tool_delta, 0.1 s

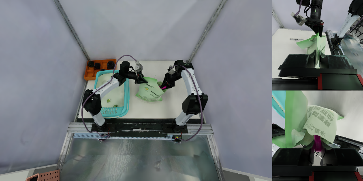R 190 740 439, -57 82 5, 80 56 -21, 20. L 60 690 469, 98 13 -12, -10 -15 -98, 10. Camera 970, -3 87 49, 100 3 0

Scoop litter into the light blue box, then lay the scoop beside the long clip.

R488492502501496543480 L499497505501499503490
